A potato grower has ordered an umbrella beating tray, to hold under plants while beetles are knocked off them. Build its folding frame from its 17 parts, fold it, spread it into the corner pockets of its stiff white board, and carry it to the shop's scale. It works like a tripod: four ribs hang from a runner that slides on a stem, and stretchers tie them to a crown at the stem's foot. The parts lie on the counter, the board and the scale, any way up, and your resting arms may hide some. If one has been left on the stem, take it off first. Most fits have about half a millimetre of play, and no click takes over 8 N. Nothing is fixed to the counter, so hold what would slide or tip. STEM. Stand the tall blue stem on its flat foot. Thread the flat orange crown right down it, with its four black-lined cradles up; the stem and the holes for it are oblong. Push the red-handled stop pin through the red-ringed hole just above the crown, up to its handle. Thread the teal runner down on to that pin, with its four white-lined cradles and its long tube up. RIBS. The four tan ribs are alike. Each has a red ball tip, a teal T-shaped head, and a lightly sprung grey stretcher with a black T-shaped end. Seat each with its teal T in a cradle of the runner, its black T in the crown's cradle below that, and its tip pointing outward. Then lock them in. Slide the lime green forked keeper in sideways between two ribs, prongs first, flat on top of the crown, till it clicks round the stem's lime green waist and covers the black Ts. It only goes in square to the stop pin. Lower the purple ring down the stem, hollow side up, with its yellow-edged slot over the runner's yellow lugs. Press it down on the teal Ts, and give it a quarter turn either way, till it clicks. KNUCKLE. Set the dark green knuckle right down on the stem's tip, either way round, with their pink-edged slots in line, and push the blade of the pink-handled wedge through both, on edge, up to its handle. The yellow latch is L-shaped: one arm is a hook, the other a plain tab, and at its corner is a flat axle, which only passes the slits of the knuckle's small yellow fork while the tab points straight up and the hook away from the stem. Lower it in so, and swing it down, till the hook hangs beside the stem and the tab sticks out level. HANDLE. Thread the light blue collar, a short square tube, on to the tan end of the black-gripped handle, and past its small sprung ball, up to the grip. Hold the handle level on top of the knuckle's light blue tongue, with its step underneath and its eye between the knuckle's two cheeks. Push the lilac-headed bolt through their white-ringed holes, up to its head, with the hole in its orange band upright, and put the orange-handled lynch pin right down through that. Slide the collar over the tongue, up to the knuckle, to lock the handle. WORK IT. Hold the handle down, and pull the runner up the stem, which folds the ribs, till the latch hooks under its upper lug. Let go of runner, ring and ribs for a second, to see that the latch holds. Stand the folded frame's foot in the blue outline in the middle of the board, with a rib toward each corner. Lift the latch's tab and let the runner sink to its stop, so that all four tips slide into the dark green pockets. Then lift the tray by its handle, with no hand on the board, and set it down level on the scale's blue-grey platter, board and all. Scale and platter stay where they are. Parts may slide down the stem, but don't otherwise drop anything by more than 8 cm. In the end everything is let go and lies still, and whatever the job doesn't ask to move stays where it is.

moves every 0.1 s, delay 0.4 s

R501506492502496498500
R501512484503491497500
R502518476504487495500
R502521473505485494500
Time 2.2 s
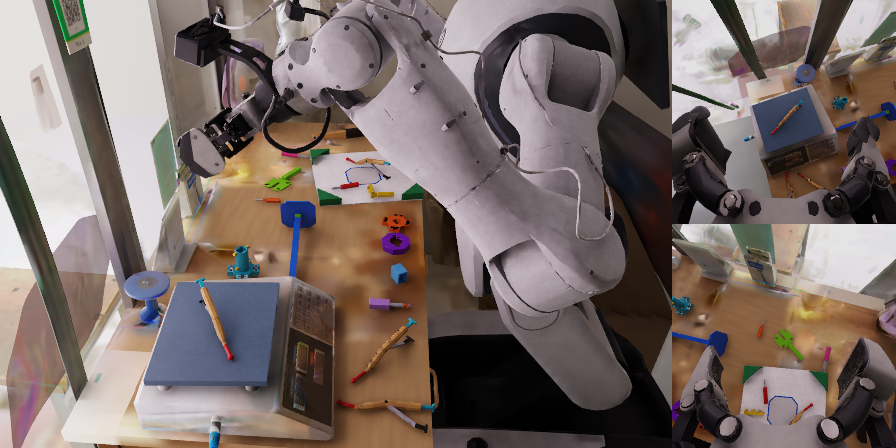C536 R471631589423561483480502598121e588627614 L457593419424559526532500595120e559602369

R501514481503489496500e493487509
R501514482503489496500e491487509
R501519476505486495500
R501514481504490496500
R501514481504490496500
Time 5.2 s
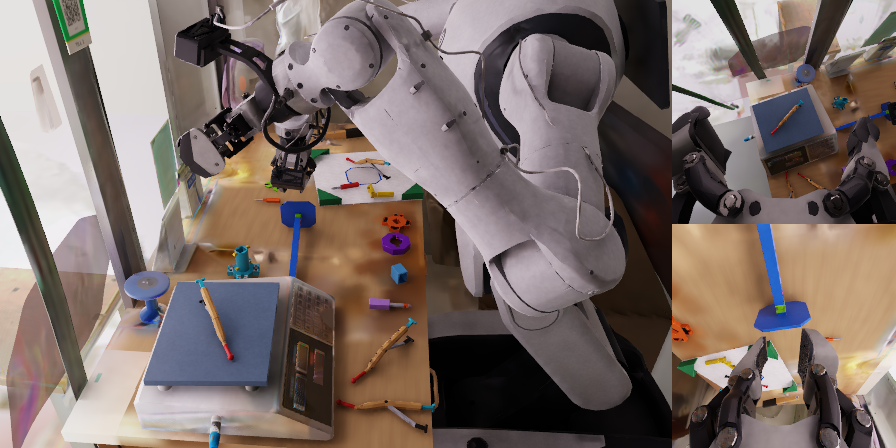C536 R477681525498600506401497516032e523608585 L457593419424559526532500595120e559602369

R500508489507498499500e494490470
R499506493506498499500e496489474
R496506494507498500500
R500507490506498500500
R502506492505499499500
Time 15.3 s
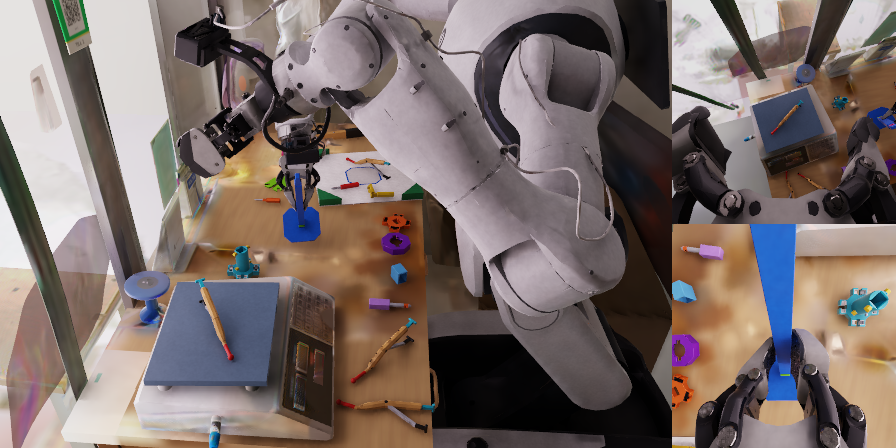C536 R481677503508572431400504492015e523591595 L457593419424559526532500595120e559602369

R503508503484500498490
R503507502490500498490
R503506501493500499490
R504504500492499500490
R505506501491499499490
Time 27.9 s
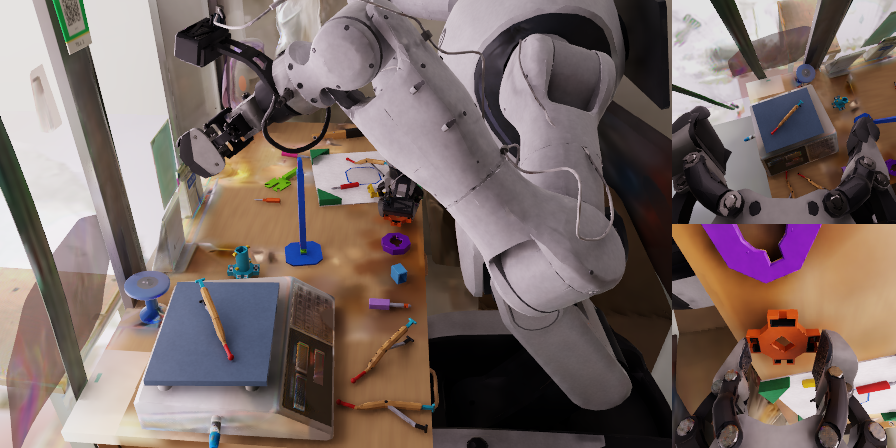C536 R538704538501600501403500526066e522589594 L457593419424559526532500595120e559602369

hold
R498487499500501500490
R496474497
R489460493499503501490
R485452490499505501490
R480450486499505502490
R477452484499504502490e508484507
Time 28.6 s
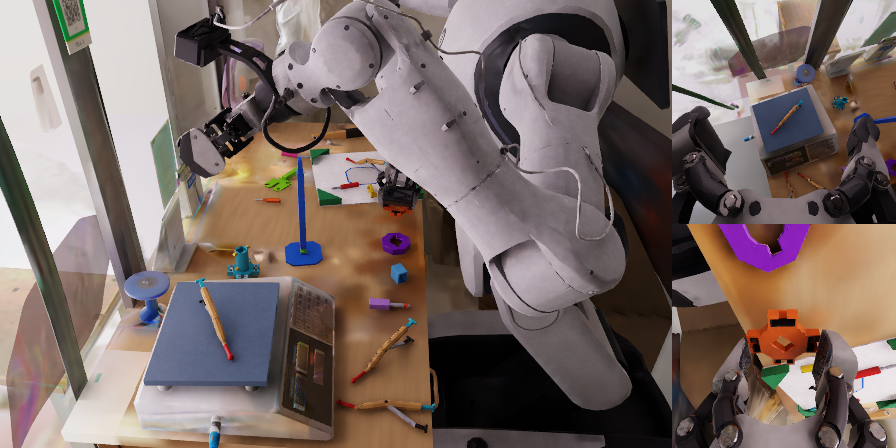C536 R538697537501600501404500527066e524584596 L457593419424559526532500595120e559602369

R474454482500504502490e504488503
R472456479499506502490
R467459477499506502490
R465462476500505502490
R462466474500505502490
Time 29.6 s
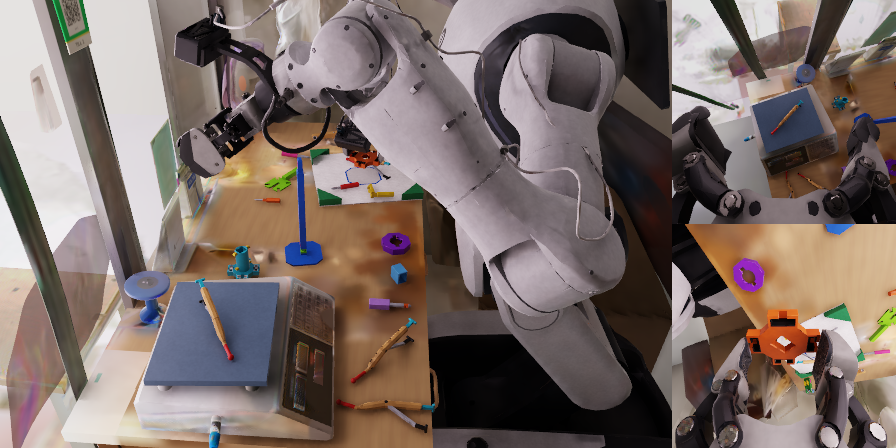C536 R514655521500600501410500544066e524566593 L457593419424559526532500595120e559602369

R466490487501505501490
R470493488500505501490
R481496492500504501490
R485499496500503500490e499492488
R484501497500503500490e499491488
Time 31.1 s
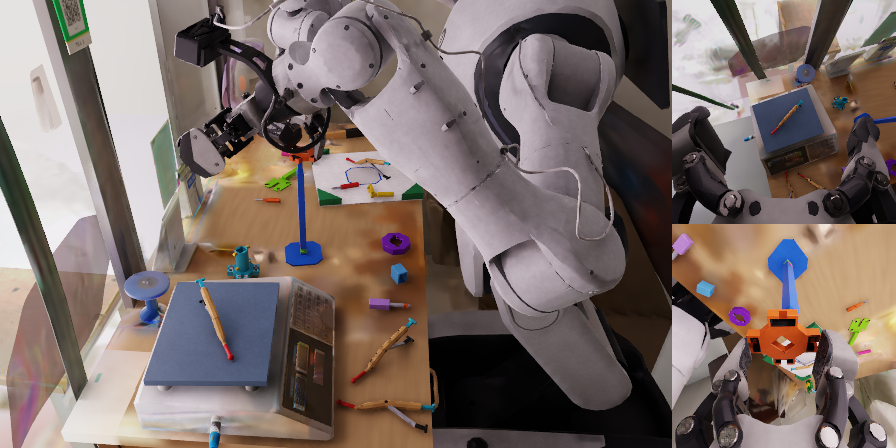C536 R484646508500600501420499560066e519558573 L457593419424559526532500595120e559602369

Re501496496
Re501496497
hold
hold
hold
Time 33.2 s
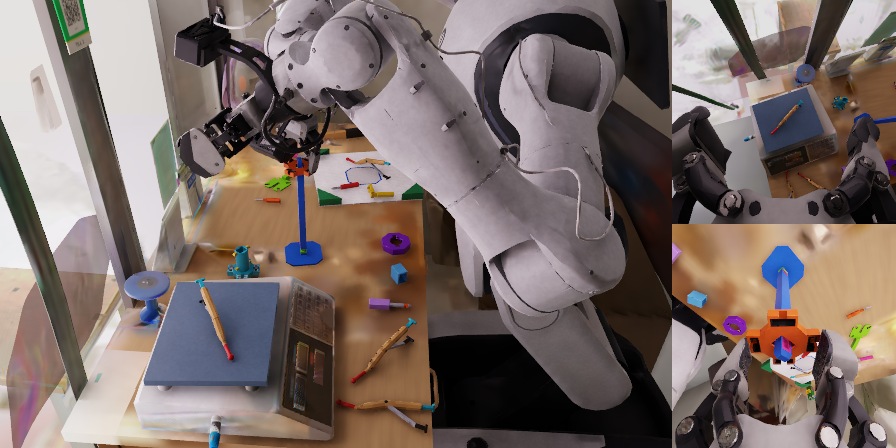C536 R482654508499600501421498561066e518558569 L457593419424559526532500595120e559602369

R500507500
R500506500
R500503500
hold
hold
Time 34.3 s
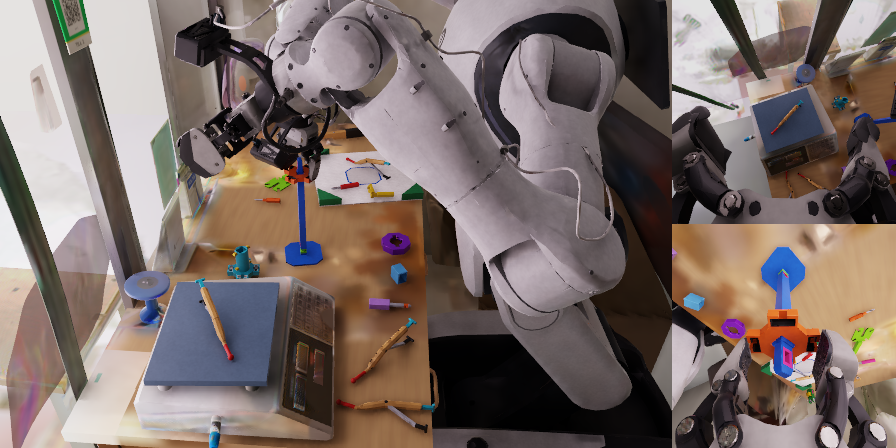C536 R481658508499600501421498561068e517560569 L457593419424559526532500595120e559602369

hold
hold
R500491500
R500483499
R500470498
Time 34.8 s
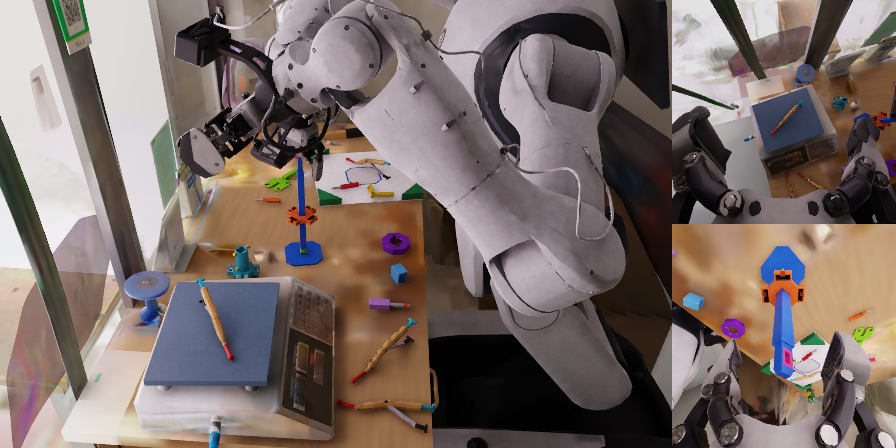C536 R482658508499600502421498561086e517560569 L457593419424559526532500595120e559602369

R500462499
R499474499
R499491499
hold
hold
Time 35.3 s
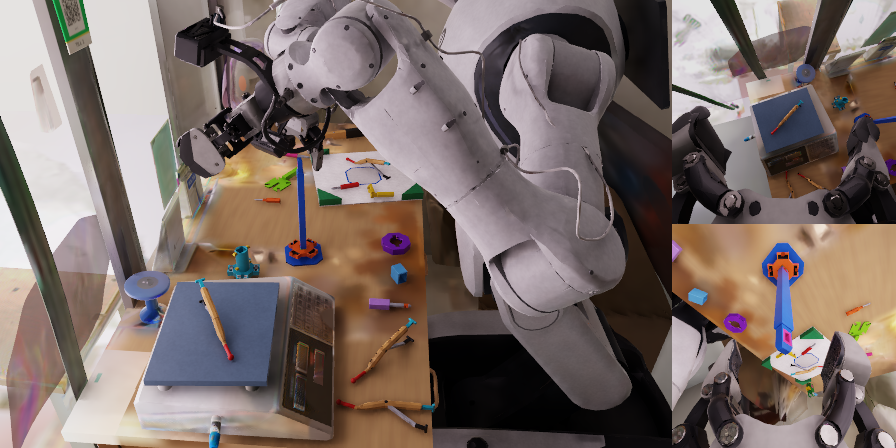C536 R482650508499600502421498561086e518557569 L457593419424559526532500595120e559602369

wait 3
R510495509500502499500 L503510509501504501500
R520491518500504499500 L505521519502507502500
R524488523500505500500 L508528524503508501500e515515503
R524488523500505501500 L508528525503509501500e517511502
R523487524500505501500 L508530523502509501500
R515492516 L506520515502506500500
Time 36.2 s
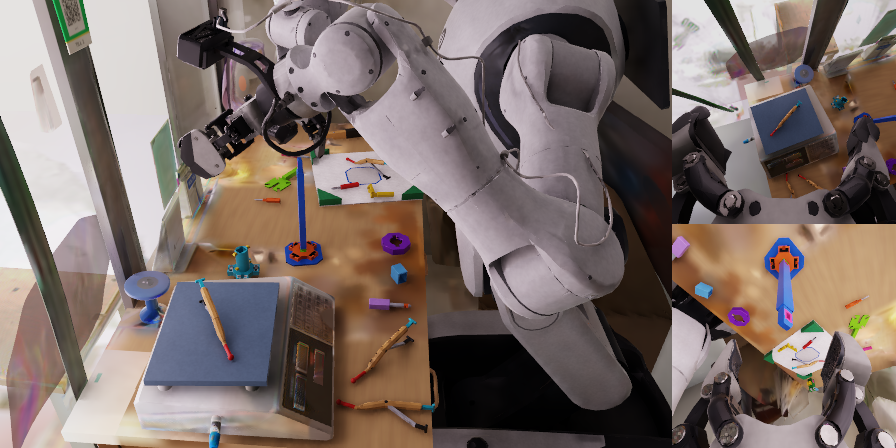C536 R484644510500600502422499563086e521553573 L458596421424558529536500593120e560604370

R513493518500504500500 L506520516502506500500
R517492525500507500500 L507523521502507502500
R520490529499509501500 L509530525503509501500
R514493519500506500500 L506520517502506501500
R508500520500507500489 L506520516502505500488
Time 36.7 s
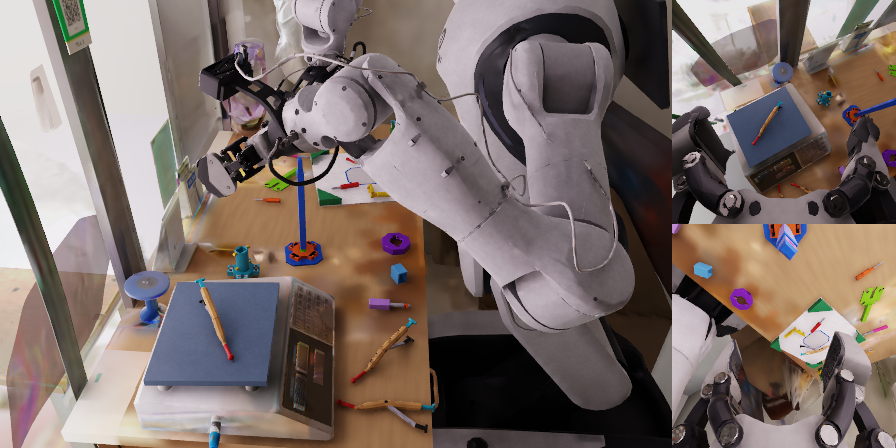C536 R495639521500600502427499569086e528548585 L461607432427555542548497587120e566612373

R506506528500511500489 L507523521502508501488
R507509533499512500493 L509529525503509501492
R504506521500507501500 L506520516502505501500
R502513518500506501488 L506521516502506500481
R501522521500507501488 L507524521502508501481
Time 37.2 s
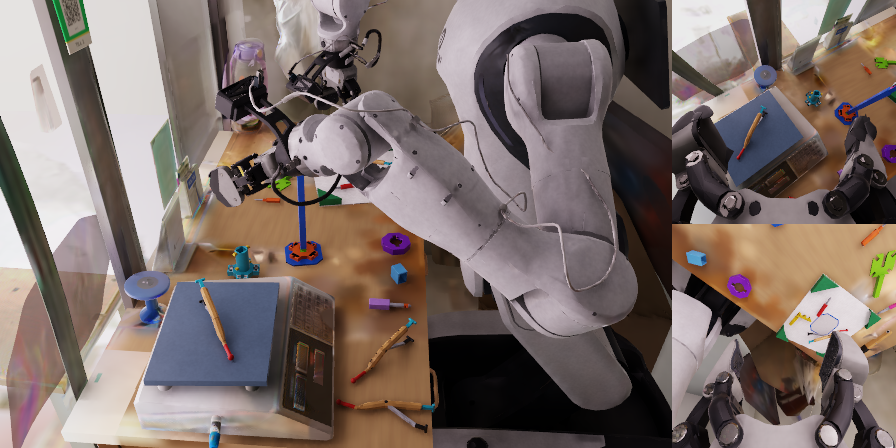C536 R502637533500600501438499578080e537547597 L464618442432551552559497581113e571618376

R503527526500508499493 L508530523503509501489
R502518517500505499500 L506520516502506500500
R502520515500505500489 L505520515502505500482
R502526518500505501489 L506523520502507502482
R506531522500505499493 L508529524503509501488
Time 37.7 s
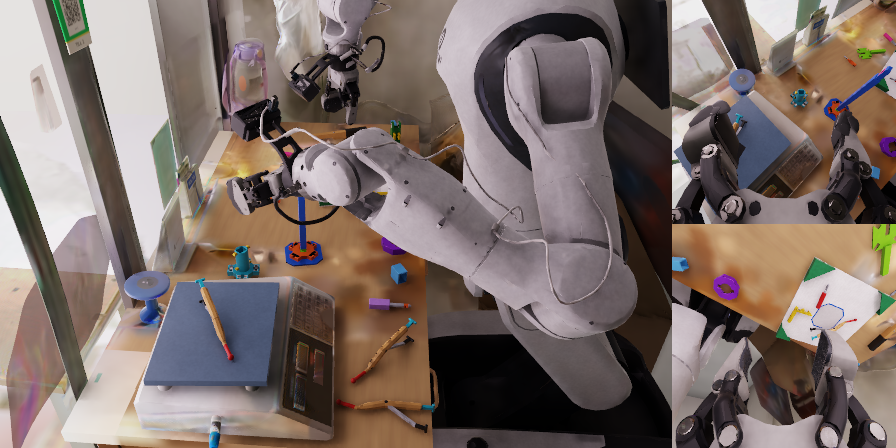C536 R504644545499600501450499587065e543551606 L467629452438546563570496571092e574623379

R504520515500503499500 L506519516502506500500
R504521514500503499488e504516510 L505519516502505500482
R503527517500503500488e505520512 L506522521503507502482
R506532520500504500493 L508528524503509501489
R504521514 L505518516502506500500
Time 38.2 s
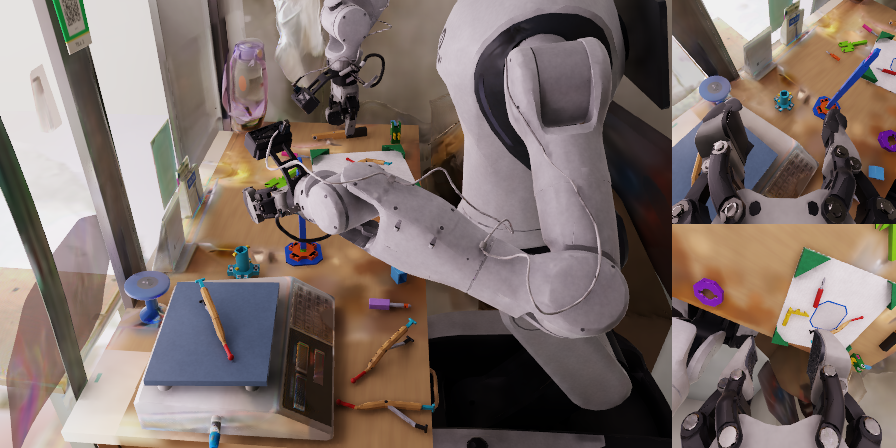C536 R505656554500600500458500591054e545557612 L471641462445543572579496562074e575627383

R505521514500503499488 L504518516502505500481
R504526517500503500488 L506522521502508502481
R506532521500503499493 L508528524503509501489
R505521513 L504518515502505500500
R505521514500502500500e506515507 L504518516502505500494
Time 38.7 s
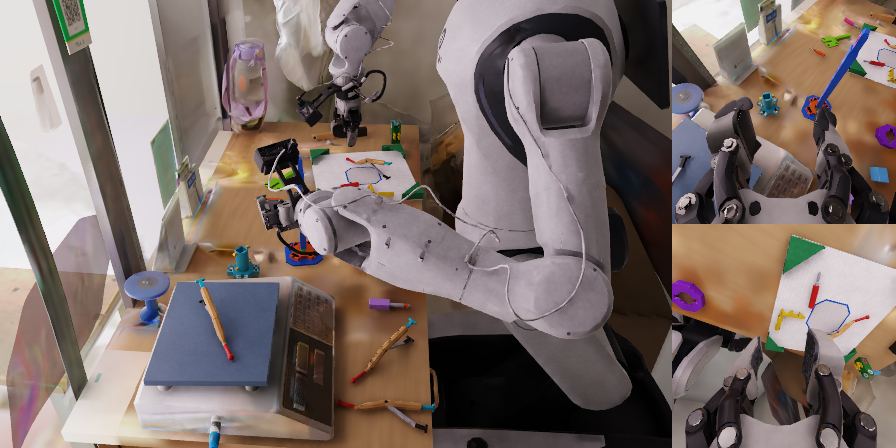C536 R507667562500600500462500593040e548565616 L474651471453539580585496552053e574632387

R504527517500502501500e507518508 L506522521503508502494
R507532519500504499500 L508528525503509501500e486504506
R506521513 L504518516502505501500e486497498
R505522514 L505519515501506501500
R504527517500502501500 L506524519501508502500
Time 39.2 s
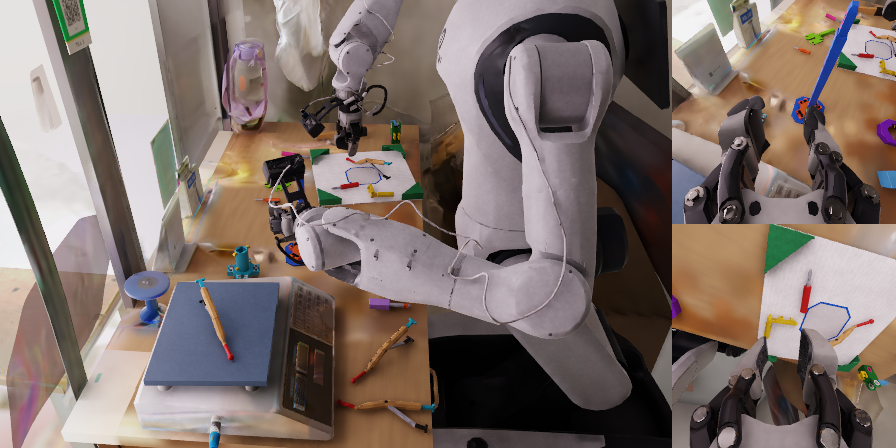C536 R509679570499600500465500594031e550571619 L477662481463534586592497540035e571636392

R508530520501503500500 L507526523502508501500
R507521514 L505517516502505500500e483498502
R503510506e503508502 L504514513502505500500e481494497
R500503502e503505502 L504516511500506501500
L503515511500504501500
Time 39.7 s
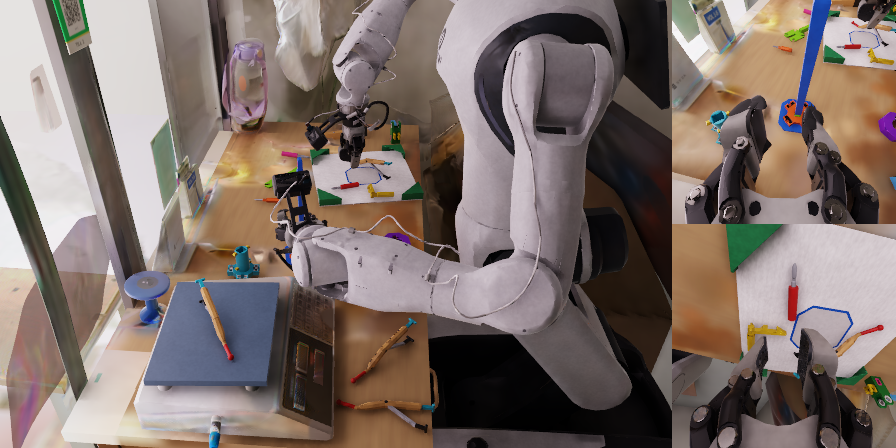C536 R511692577499600500470500595031e552577621 L480673491474530592596499527033e565638396

L502510510501503501500
L503508508501503500500e486495499
L502507506e485493496
L502507503499502501500
L502506504500502501500
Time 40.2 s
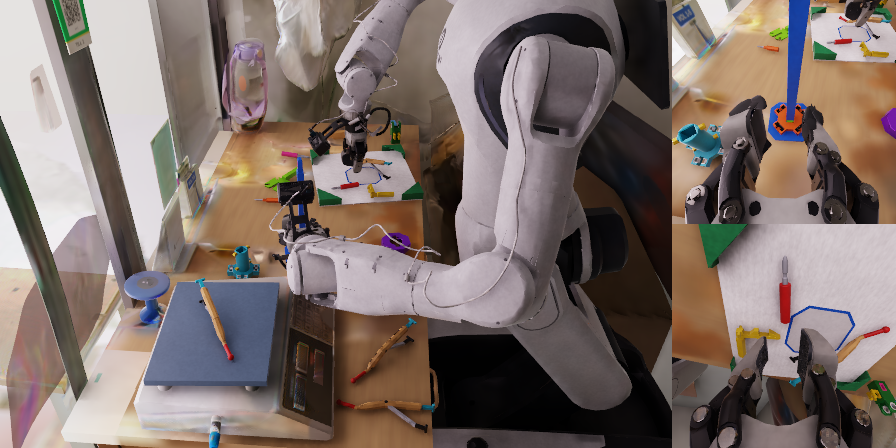C536 R512696580500600500470500595031e553579622 L482680497481527594598500519033e558638399

L501505504
L501505505501502500500e490496500
L501504505e488495499
L500504501
hold
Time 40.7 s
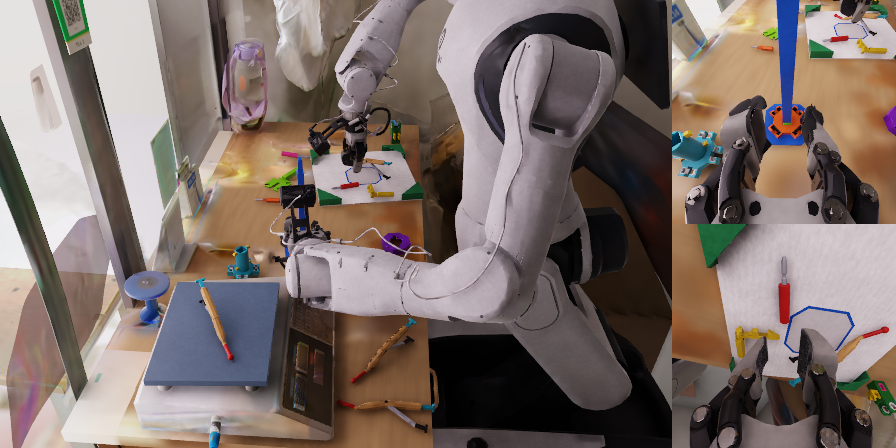C536 R512696580500600500470500595031e553579622 L483684500484526595599501516033e554637399

hold
hold
hold
hold
hold
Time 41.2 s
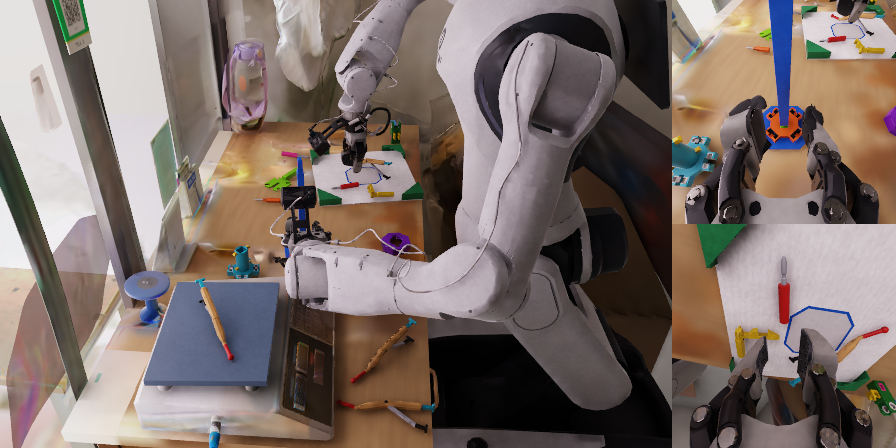C536 R512696580500600500470500595031e552580621 L483685501486526596599500514033e551636399

R499510500
R499518500
R502519499
R502512499
R501509499
R500509498
R501510498
R501508499
R501506499
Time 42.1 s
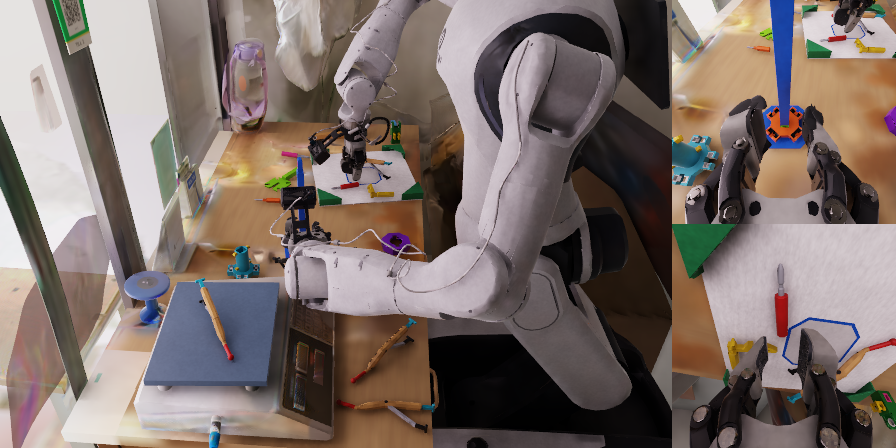C536 R512703581500600501470499596031e549582620 L483685501486526596599500515033e551636399

R500506498
R500506498
R501506499
R501504499
R500502498499500499469
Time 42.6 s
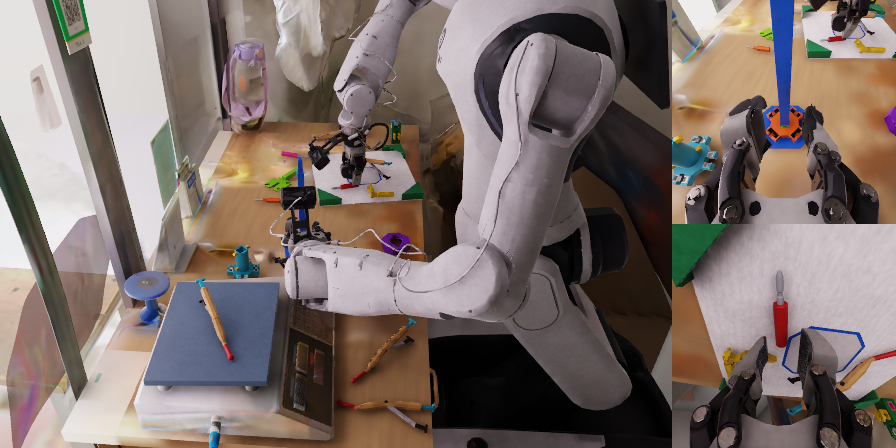C536 R512707581500600501470499596031e547584619 L483685501486526596599500515033e551636399

R500500498499500500469
R500500499500500500482e503503502
R501500499500500500489
R501500499499500500489
R500500500500500500489
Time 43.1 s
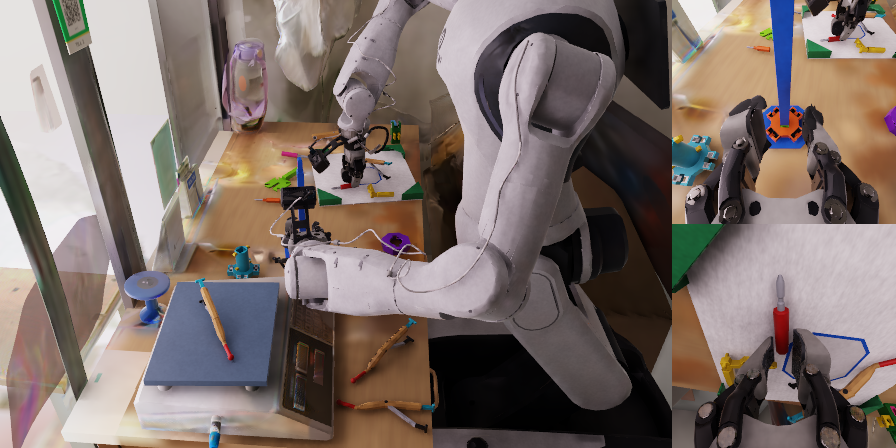C536 R512709580500600500470500596015e546585618 L483685501486526596599500515033e551636399

hold
hold
hold
hold
hold
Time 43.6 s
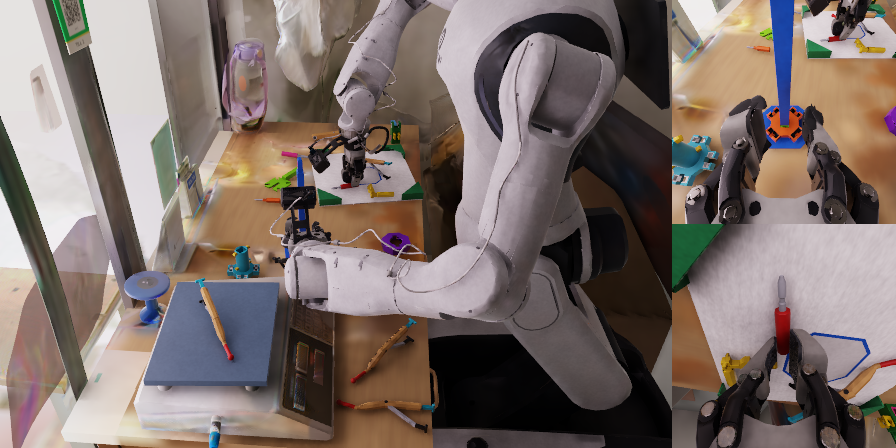C536 R512709580500600500470500596012e547586619 L483685501486526596599500515033e551636399

R500494500
R500488500
R499477500
R499469500
R497479499
R497492500
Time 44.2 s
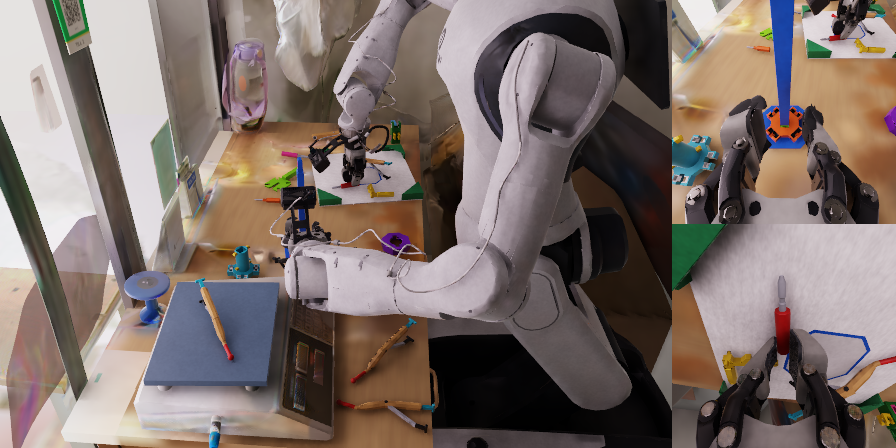C536 R512708580500600500470500596012e548586619 L483685501486526596599500515033e551636399

hold
hold
hold
hold
R498501487496500499490
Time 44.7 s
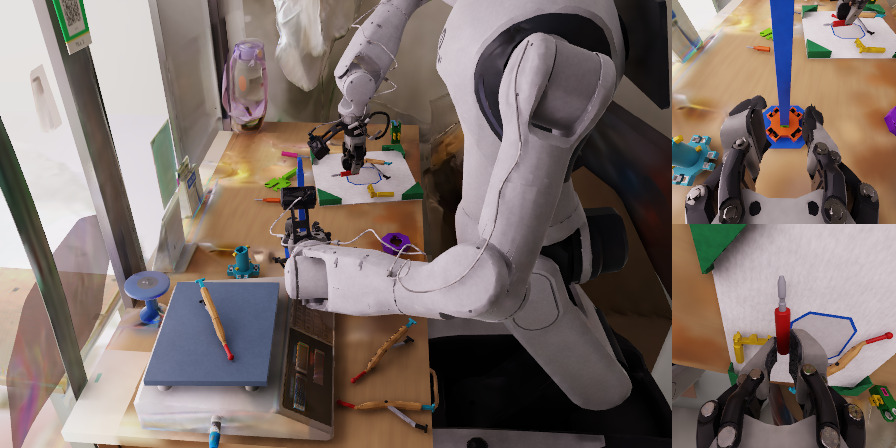C536 R512699580500600500470500596012e552582621 L483685501486526596599500515033e551636399

R496502474492499498490
R493503466490499498490
R493503465489500498490
R494503466490499498490
R494503466490500498490
R494503463489501498490e491516494
R494503466490501498490e493517494
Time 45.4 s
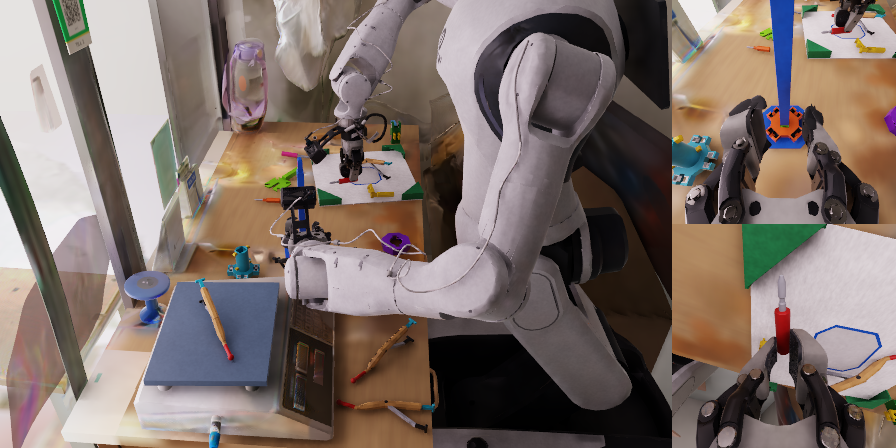C536 R510699569503599489470512595012e548583619 L483685501486526596599500515033e551636399

R495504465489501497490
R494504463489501497490
R494503466490502497490
R494503465489503497490
R494503464489503497490
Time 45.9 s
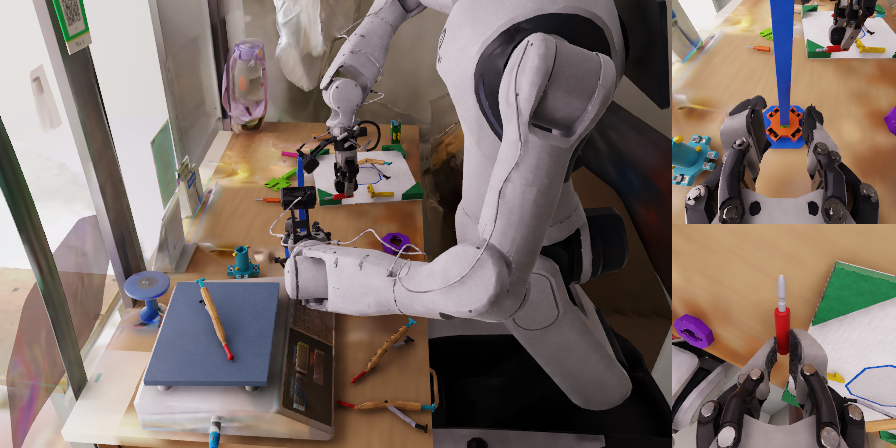C536 R507701552506595470471530591012e543589616 L483685501486526596599500515033e551636399

R495503465490503497490
R494503465489503497490e495522490
R494503466489504497490e497524490
R496503469490504496490
R497502479494503498490
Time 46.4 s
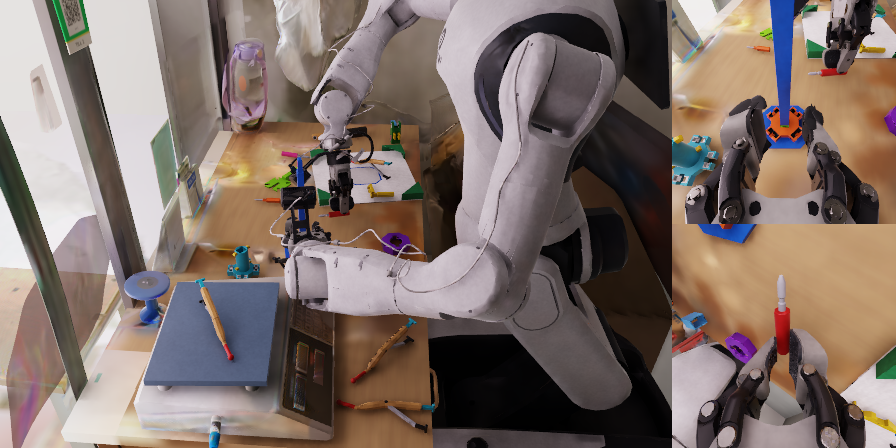C536 R505702533510587452477549584012e537596611 L483685501486526596599500515033e551636399

R496502483495503498490
R497502483495503498490
R497502484495502498490
R498501487496502499490
R498501490497502499490
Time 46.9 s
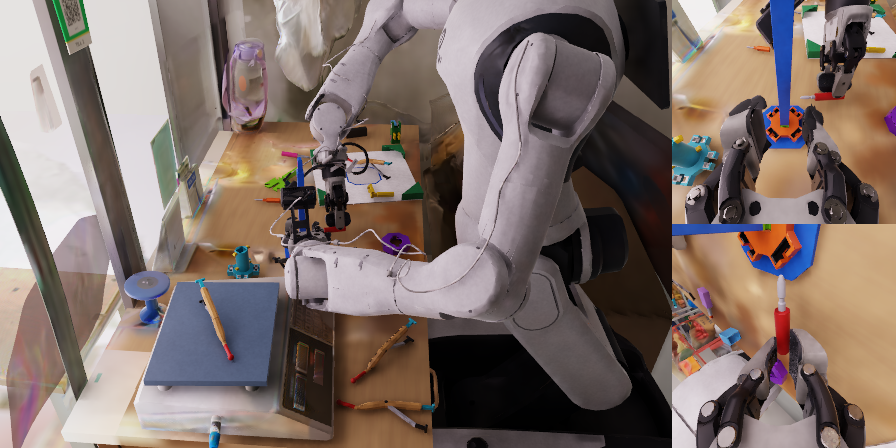C536 R502702519511578439484562577012e535604606 L483685501486526596599500515033e551636399

R499500491497502499490
R498500492
R498500492498501499490
R498500492497501499490e502508497
R498501493497501499490e503508498
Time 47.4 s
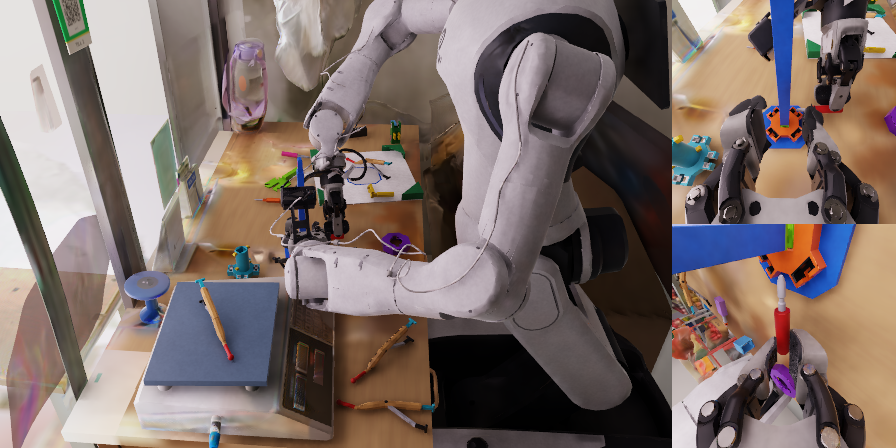C536 R501703513510574433488568573012e534607603 L483685501486526596599500515033e551636399

R499501495
R500500497
hold
hold
hold
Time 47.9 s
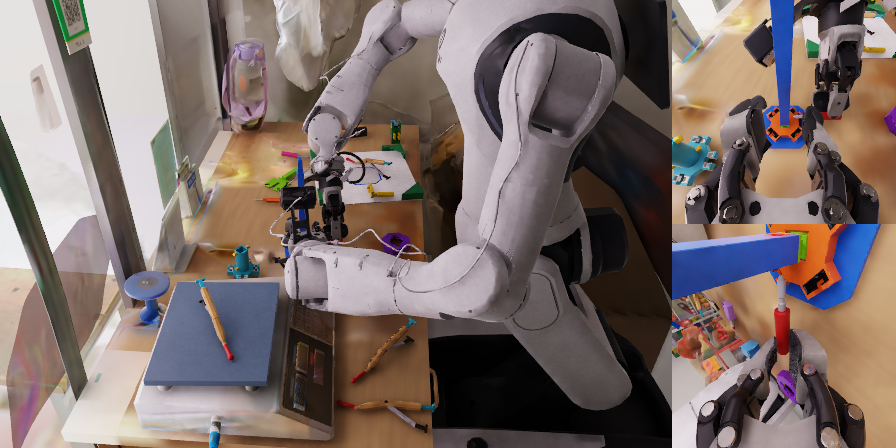C536 R500703510510571431490570570012e534610602 L483685501486526596599500515033e551636399

L498501508
L497502515
L498501516
L499502512
L499503510e491498504
L499502509e490497503
L500502507
